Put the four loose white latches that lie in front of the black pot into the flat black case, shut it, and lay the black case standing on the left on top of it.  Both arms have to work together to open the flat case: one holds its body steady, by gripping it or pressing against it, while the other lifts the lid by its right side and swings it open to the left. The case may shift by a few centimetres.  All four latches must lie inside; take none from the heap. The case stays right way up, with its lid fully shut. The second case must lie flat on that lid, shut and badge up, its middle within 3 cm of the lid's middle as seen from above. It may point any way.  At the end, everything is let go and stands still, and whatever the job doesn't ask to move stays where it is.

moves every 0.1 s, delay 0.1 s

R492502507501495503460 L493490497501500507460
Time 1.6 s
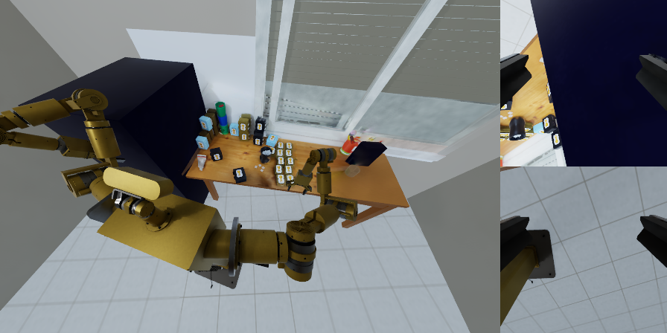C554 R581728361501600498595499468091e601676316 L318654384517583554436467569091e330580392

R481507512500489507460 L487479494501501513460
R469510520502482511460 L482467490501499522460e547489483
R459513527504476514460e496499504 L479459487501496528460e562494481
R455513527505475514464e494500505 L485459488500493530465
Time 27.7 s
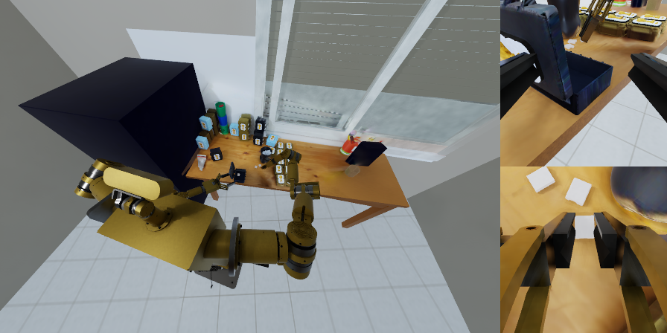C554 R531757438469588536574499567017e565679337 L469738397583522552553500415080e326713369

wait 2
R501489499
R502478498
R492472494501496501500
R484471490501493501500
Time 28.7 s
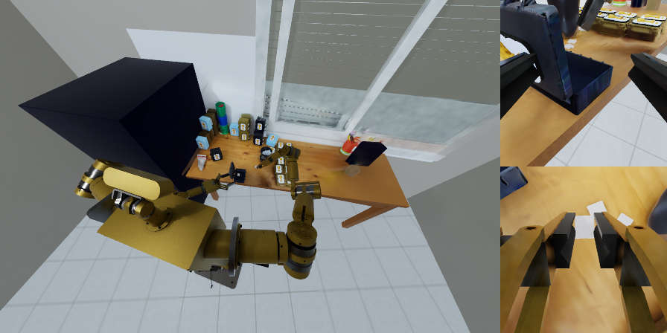C554 R517745429460587530559499581017e566679337 L469738397583522552553500415080e326713369

R449495474501482502500
R450495476501483502500
R450495476501483503500
R450494475501482503500
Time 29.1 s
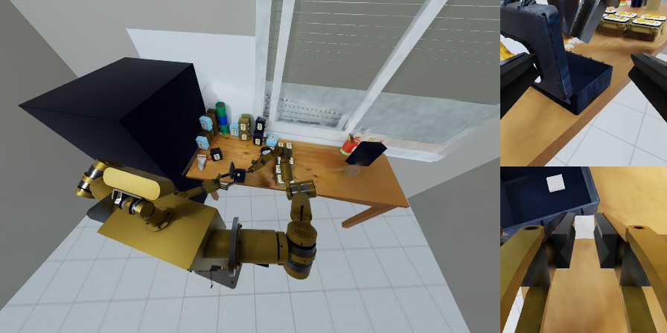C554 R496744418451585519535500594017e560681338 L469738397583522552553500415080e326713369

R456500480501485502500
R459506483501488502500
R472517490501493502500
R483526497
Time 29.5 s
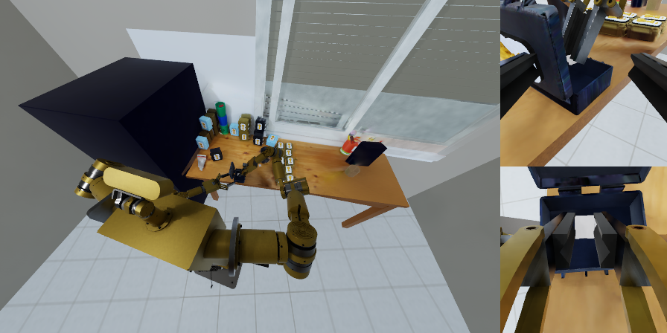C554 R478745411445583510515499599017e552681339 L469738397583522552553500415080e326713369

R490525498
R493518498
R496509499499500500514
R499502499499500500513
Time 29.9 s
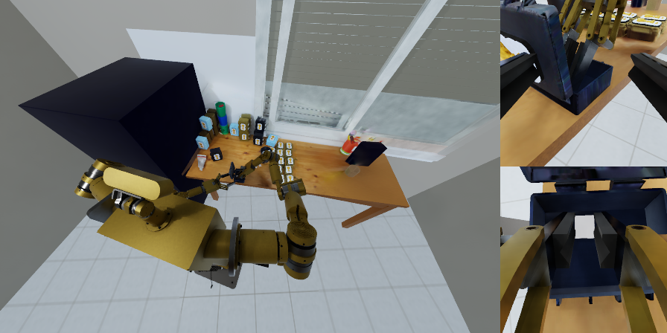C554 R475754411445583509514498599017e548683338 L469738397583522552553500415080e326713369

R499499500500500500509
hold
hold
hold
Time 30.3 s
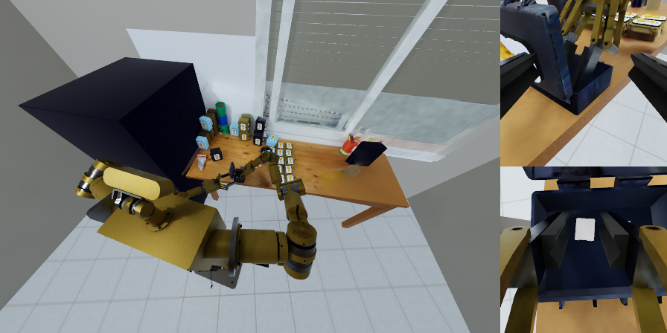C554 R474755410445583508514500599028e548683338 L469738397583522552553500415080e326713369

R503489500
R506479499
R514472505501502500500
R523469509500506499500
R535483520500512497500
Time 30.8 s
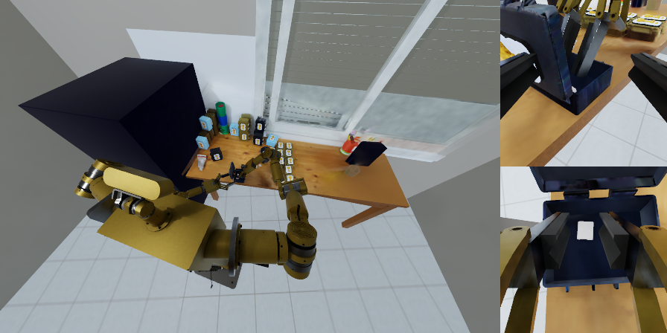C554 R478746410445583509517500599028e551681339 L469738397583522552553500415080e326713369

R543498529500517497500
R546504530499519497515
R547506529498519497515
R544504527499518497509
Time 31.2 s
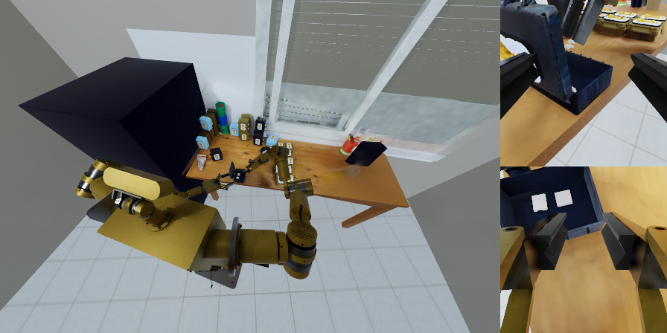C554 R495744421452585521541500591037e558680339 L469738397583522552553500415080e326713369

R541504526499518497500
R534503522499514497500
R528502518499511498500
R520501514500509499500
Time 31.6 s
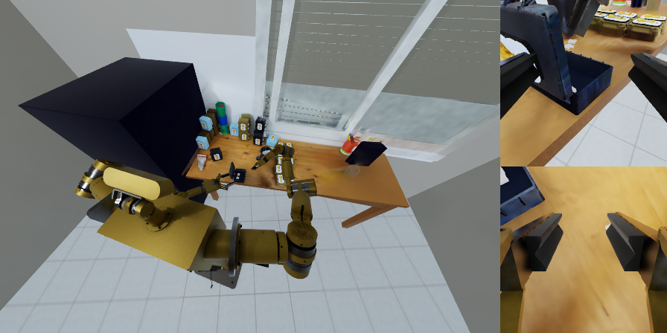C554 R511746432462588530561500579042e561678339 L469738397583522552553500415080e326713369

R515501509500506499500
R507501504
R502499502
hold
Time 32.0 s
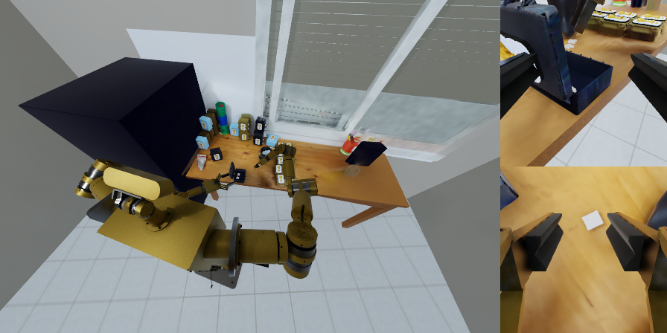C554 R516746435465588532567499574042e562677339 L469738397583522552553500415080e326713369

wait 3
R500502501500509500496
R499503502500517500500
R498507501500521500500
R497508502500526500500
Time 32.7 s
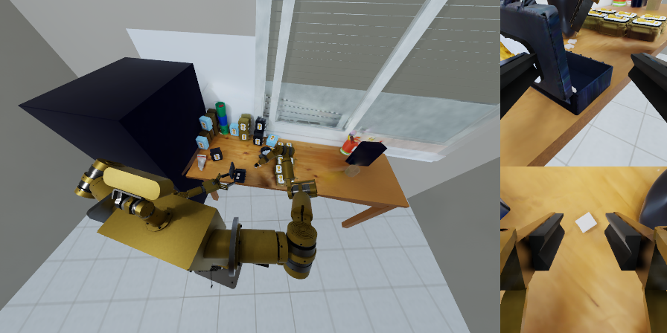C554 R517746437472588538580500560039e561680338 L469738397583522552553500415080e326713369

R495508501500526499500
R494506501500526499500
R493505502500526500500
R492505502500526500500
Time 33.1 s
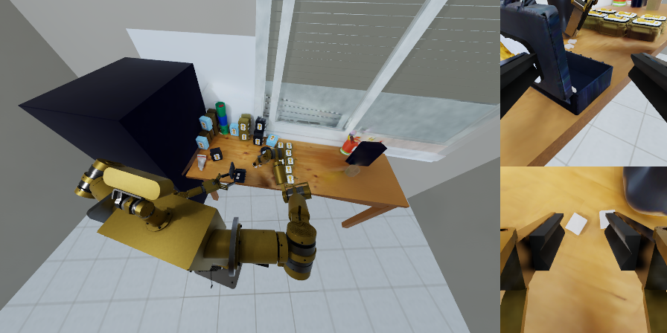C554 R518749438491588547598499521039e554686335 L469738397583522552553500415080e326713369

R492505502500526501500
R492505502500526500500
R493510503500520500500
R491512506500514500500
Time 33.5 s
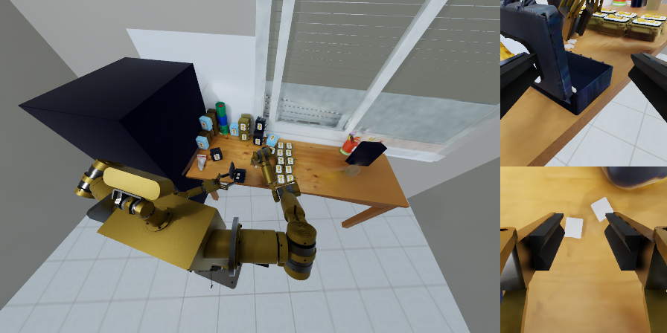C554 R517753439509588547598500481039e540685337 L469738397583522552553500415080e326713369

R497515505500508500495
R498513505500501500495
R500508502500500500489
R500502500500500500489
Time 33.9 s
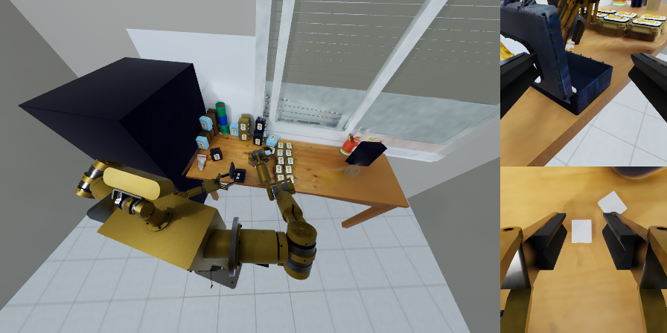C554 R516758441514588546596500471033e534683338 L469738397583522552553500415080e326713369

R500500500500500500489
R500500499500500500489
R500500500500500500489
R500501500500500500490
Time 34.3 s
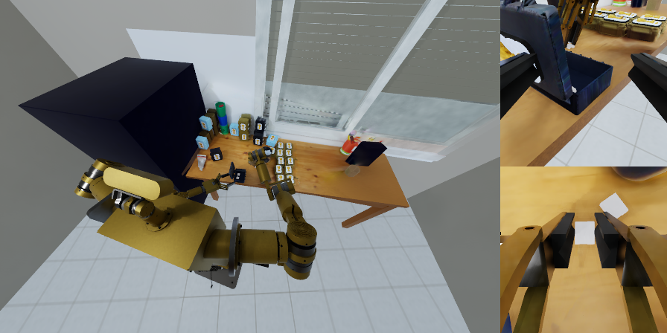C554 R516757442514588546596500471018e534682338 L469738397583522552553500415080e326713369

R500500500500500500491
R500500500500500500494
R500500500500500500494
R499489499500500500504
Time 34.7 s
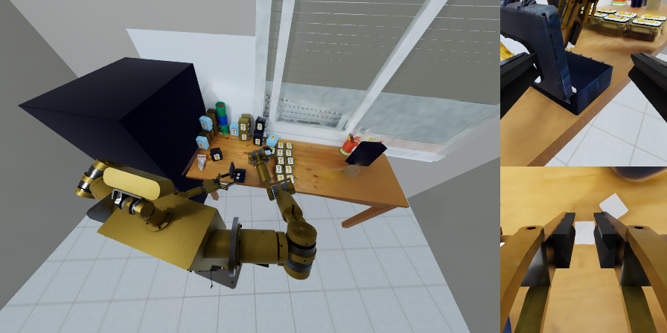C554 R516757442514588546596500471017e534682338 L469738397583522552553500415080e326713369

R499479498
R495473496500495500500
R492471493499489500500
R488481490499481499500
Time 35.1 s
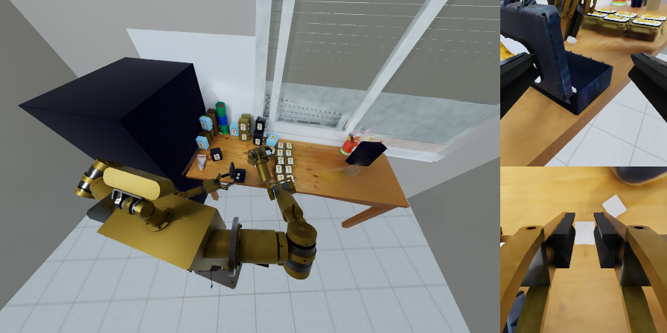C554 R514751439512588546597500474017e534682338 L469738397583522552553500415080e326713369

R483492489499474499500
R483496487499472499500
R485498485498473499500
R484498485498473499500
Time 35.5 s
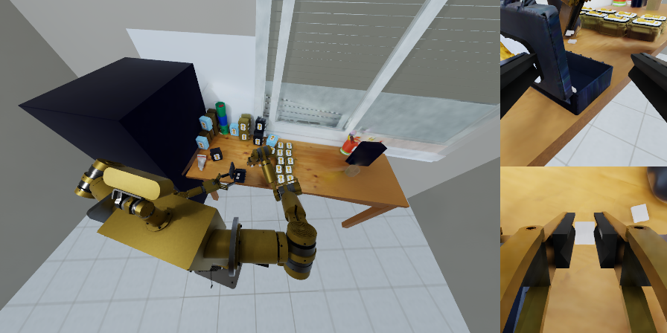C554 R505745434494589545599498517017e544684338 L469738397583522552553500415080e326713369

R483497486499473499500
R483496486499473499500
R483496486498473499500
R483496487498473499500
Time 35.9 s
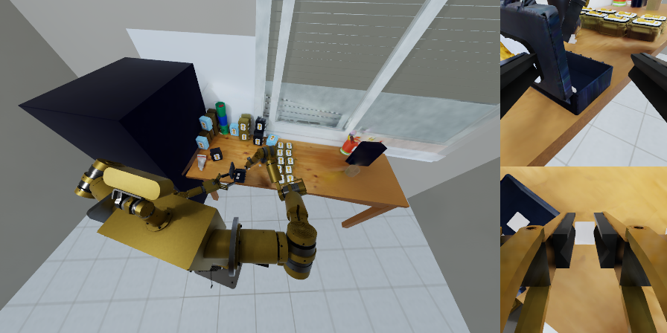C554 R496744426478590536582497557017e549682338 L469738397583522552553500415080e326713369

R481495487498473499500
R481495486498473499500
R479494486498473499500
R482501489498478500500
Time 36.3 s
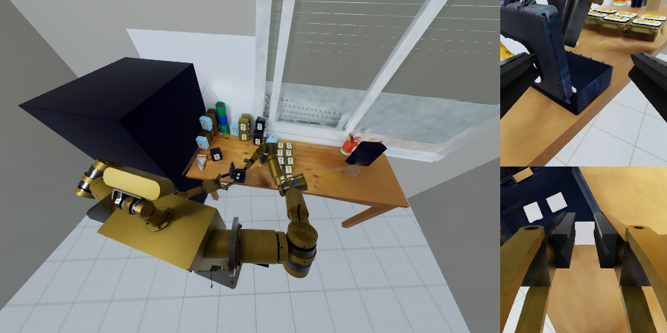C554 R489744420468592521551498586017e548676342 L469738397583522552553500415080e326713369

R483508491499482500500
R487519496499490500500
R491526500
R494524499
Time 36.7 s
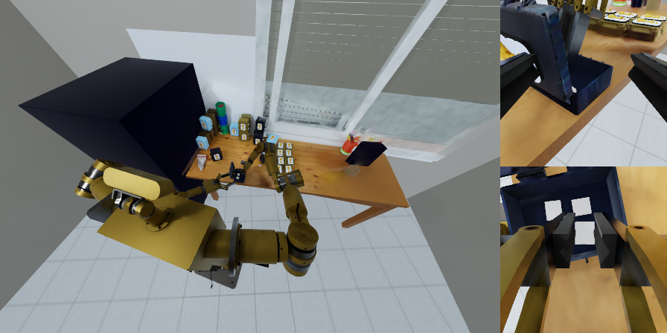C554 R483749418465593513531499595017e543671344 L469738397583522552553500415080e326713369

R495519499
R497509499500500500514
R499502499500499500513
R500500500500499500509
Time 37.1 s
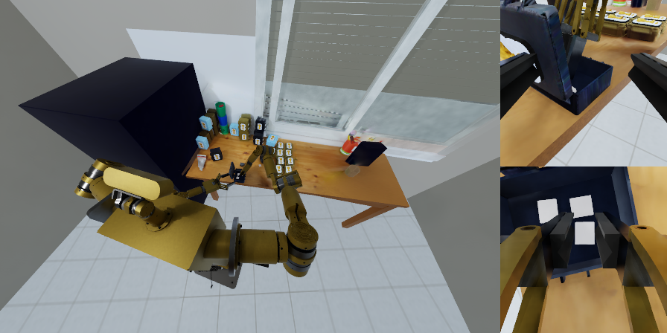C554 R482755418464593513531499595024e541673343 L469738397583522552553500415080e326713369

hold
hold
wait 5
R502490499
R504479499
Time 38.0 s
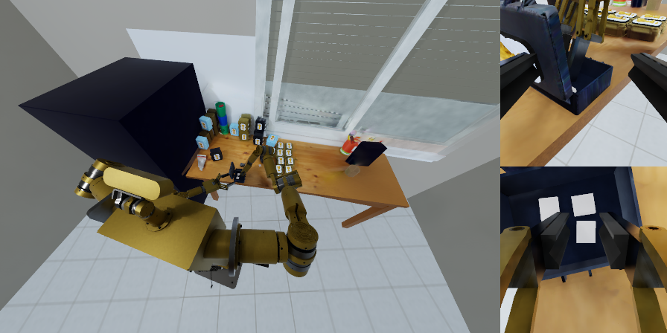C554 R481755417464593512530499595028e542673343 L469738397583522552553500415080e326713369

R510471503502504501500
R515467504503507501500
R526483510506515503500
R532500515508523506500
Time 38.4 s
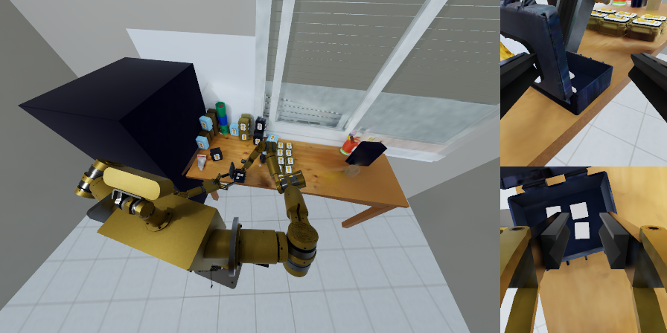C554 R485742419463591519539497592028e548674342 L469738397583522552553500415080e326713369

R538510512508526506515
R537511512508526506515
R537511512509525506510
R536511511508525506500
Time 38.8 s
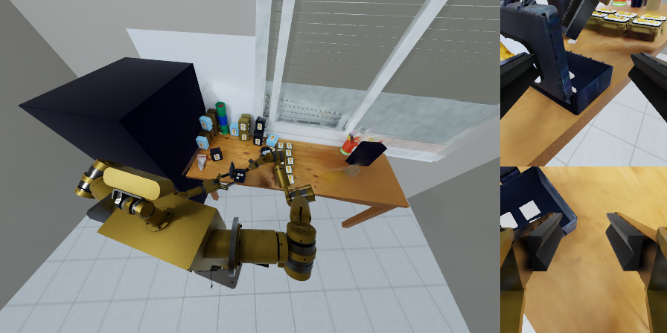C554 R498742426466583545572492569042e562690330 L469738397583522552553500415080e326713369

R535511512508526506500
R534510512509526506500
R530509510508524506500
R527510508507522506500
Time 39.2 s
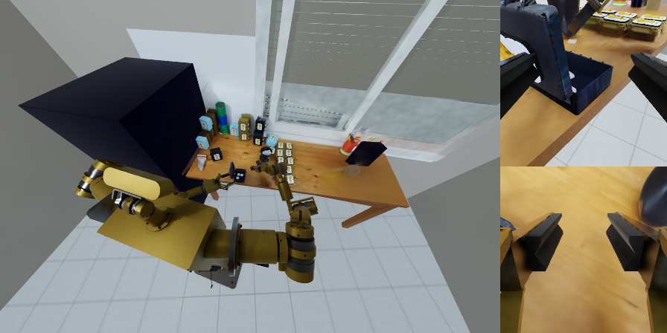C554 R514744433481572566594493535042e565702317 L469738397583522552553500415080e326713369

R523508508506519505500
R517507505504515504500
R512505503503510503500
R507504502503507502500
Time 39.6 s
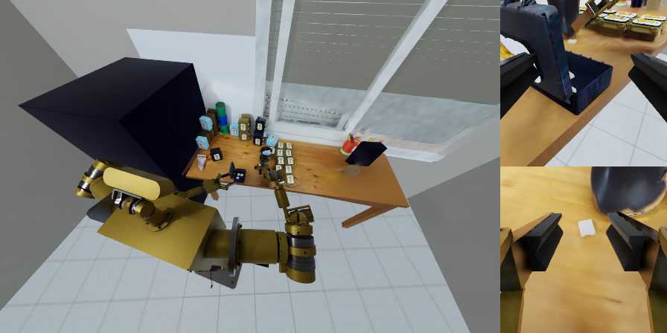C554 R524746437495565576600498508042e560709310 L469738397583522552553500415080e326713369

R504503501501504501500
R499502499
hold
hold
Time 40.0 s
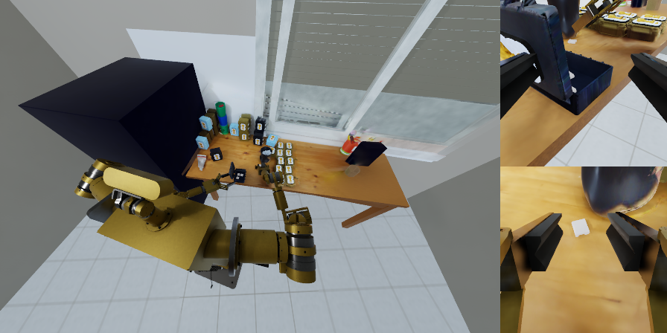C554 R526748437498564577600499503042e558711308 L469738397583522552553500415080e326713369

hold
R498507504500500500495
R496514508500499500495
R496518512
R497520514
R498516511
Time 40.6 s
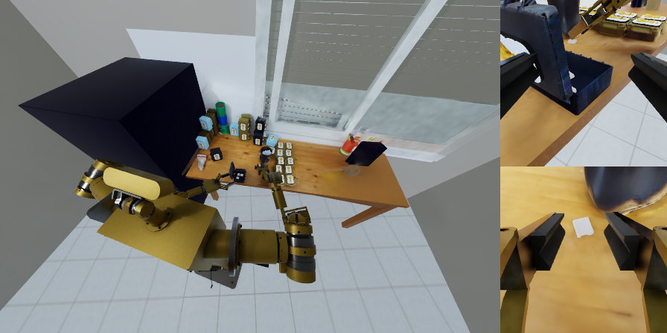C554 R525754441497564577600499504038e557711309 L469738397583522552553500415080e326713369

R499511508
R499505505500500500494
R499501502500500500494
R500500500500500500489
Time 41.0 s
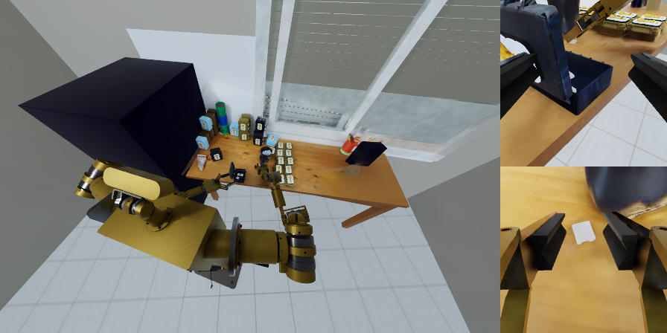C554 R525755444497563578600499504036e555710310 L469738397583522552553500415080e326713369

R500500500500500500489
R499503500500500500489
R499502500500500500489
R500500500500500500489
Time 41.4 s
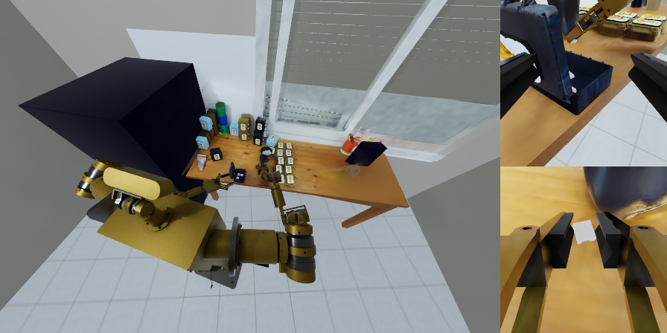C554 R525756445498563578600499504020e555710310 L469738397583522552553500415080e326713369

R500500500500500500490
R500500500500500500494
R500500500500500500494
R500500500500500500494
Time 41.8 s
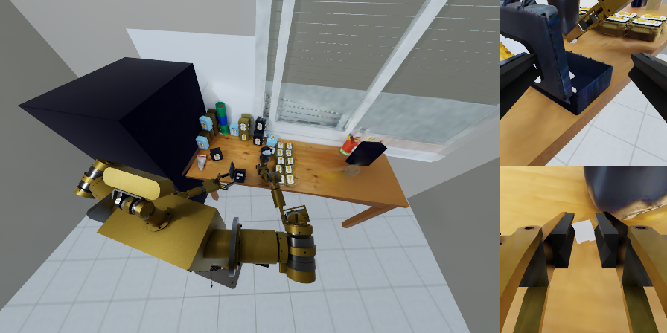C554 R525756445498563578600499504019e555710310 L469738397583522552553500415080e326713369

R500500500500500500504
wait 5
R500491498
R500481497
R495474493499495499500
R491473488497491497500
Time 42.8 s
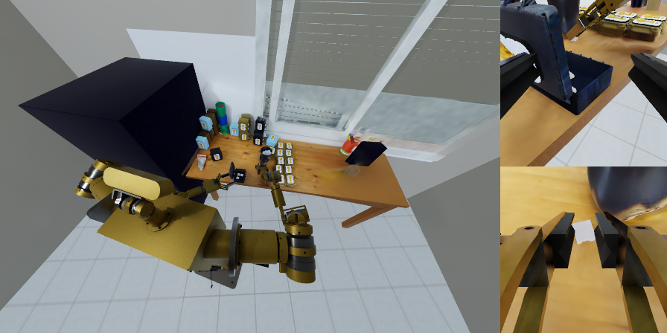C554 R524754443497564577600499504019e555710310 L469738397583522552553500415080e326713369

R485480485496483495500
R476489482494476494500
R478495480493475493500
R478494482494476493500
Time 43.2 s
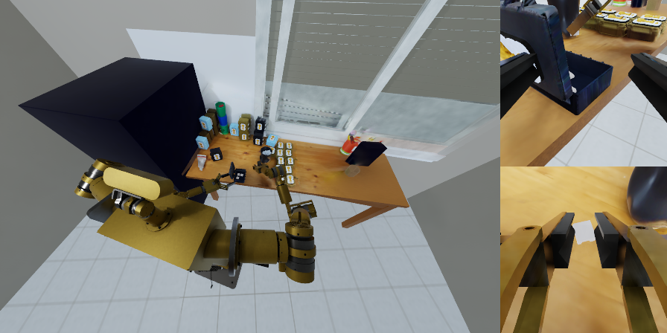C554 R514746434480571568594494534019e565703316 L469738397583522552553500415080e326713369

R477493482493476493500
R475493481493475493500
R474492482493475494500
R473492481493475494500
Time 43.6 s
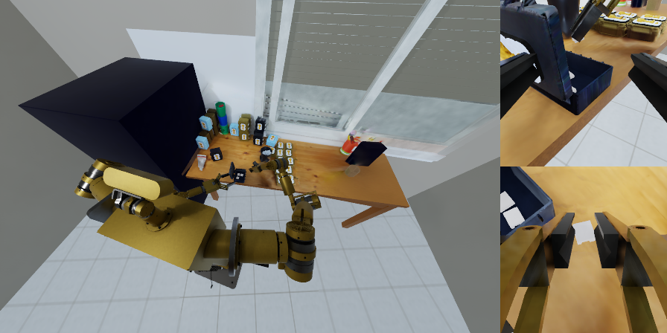C554 R503746425466581548573490568019e568693325 L469738397583522552553500415080e326713369

R472491482493475494500
R470492481493475494500
R470491481493476494500
R469491480493475494500
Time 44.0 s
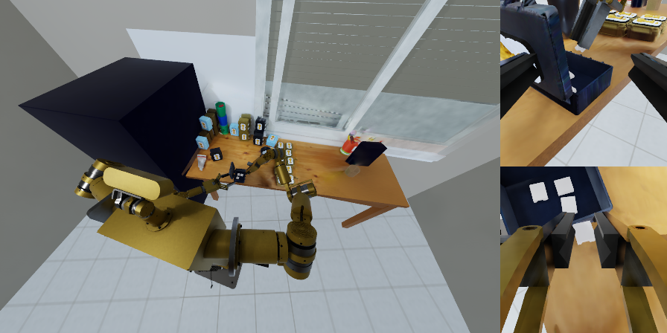C554 R493745415461589524541493591018e561681336 L469738397583522552553500415080e326713369

R473500486495480496500
R476508490496486497500
R485519494498493498504
R488525498
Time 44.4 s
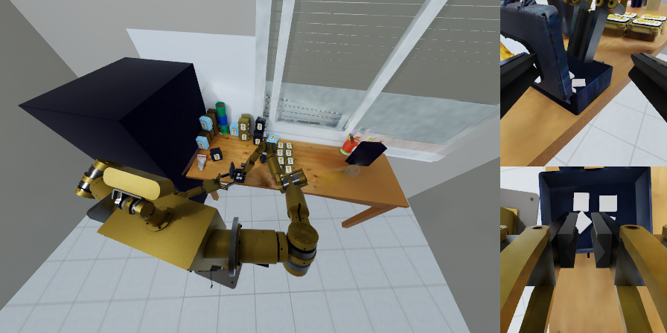C554 R484746409463593507516499599012e549671344 L469738397583522552553500415080e326713369

R494523498499499500504
R500500500500500500504
R500500500500500500500
R500504501500499500504
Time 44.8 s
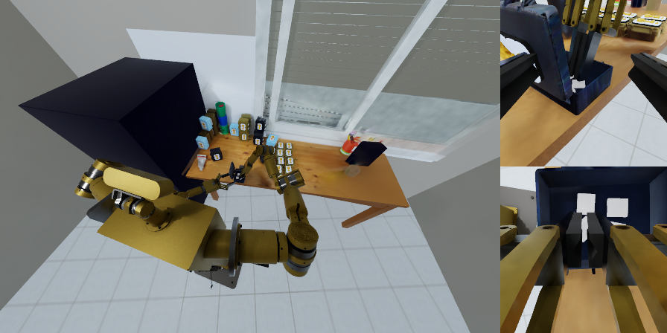C554 R480752409463593507514498599003e545673343 L469738397583522552553500415080e326713369

R500503499499500500504
hold
R499500500500500500504
hold
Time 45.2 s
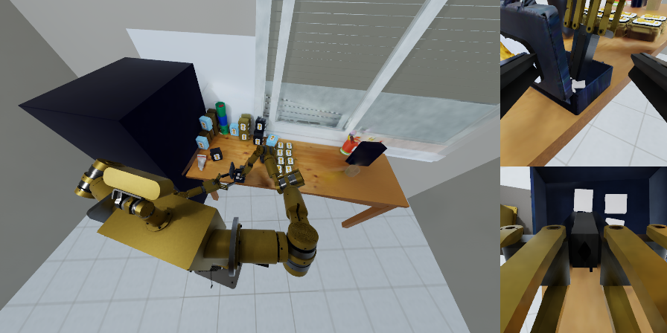C554 R481754409463593506514499599000e545672343 L469738397583522552553500415080e326713369

hold
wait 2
R502490500500500500490
R504480499
R505469501501504500500
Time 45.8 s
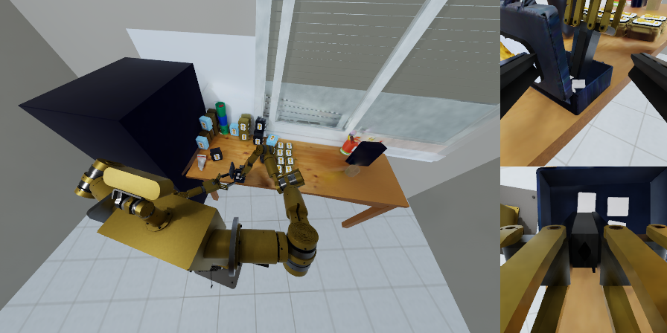C554 R481751408463593505513500599000e545672343 L469738397583522552553500415080e326713369

R505463501501508501500
R501470503500516502540
R497479503499524503540
R494483502500526503539
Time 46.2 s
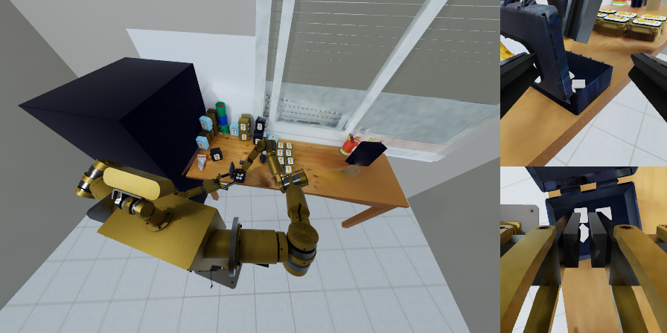C554 R481737409462592513533501594017e550672343 L469738397583522552553500415080e326713369

R494487500499526503519
R493486500499526504506
R493486501499527504500
R493488501499527503500
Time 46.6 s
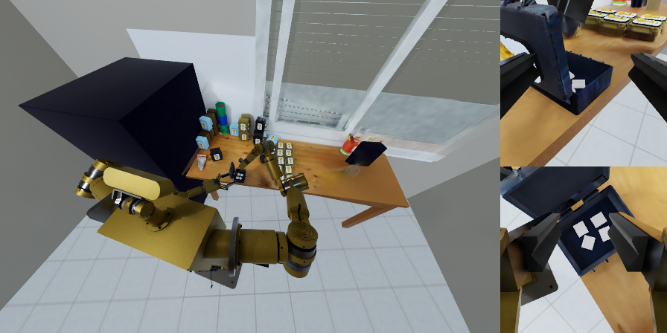C554 R479730410466590526569506572045e550677341 L469738397583522552553500415080e326713369

R491489500500526503500
R490491500500526504500
R489493499499526504500
R490494499498527503500
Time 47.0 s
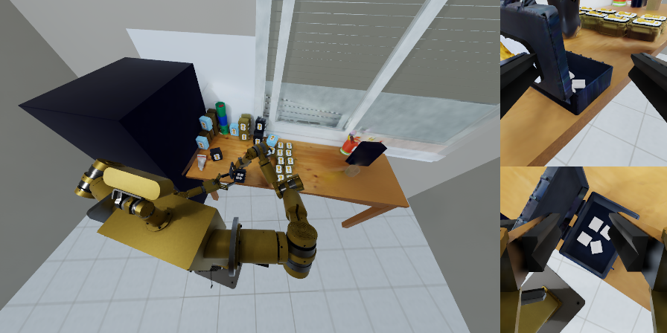C554 R478726411473589537591510541045e546680340 L469738397583522552553500415080e326713369

R490494500499527503500
R486493499500523504500
R484494499499520503500
R480494501499514502500
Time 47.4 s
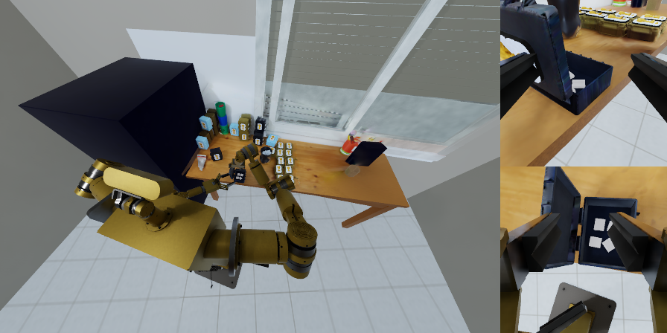C554 R474724411487589544599517497045e532679339 L469738397583522552553500415080e326713369

R475494501500507501500
R478495501
R481496501
R489498500
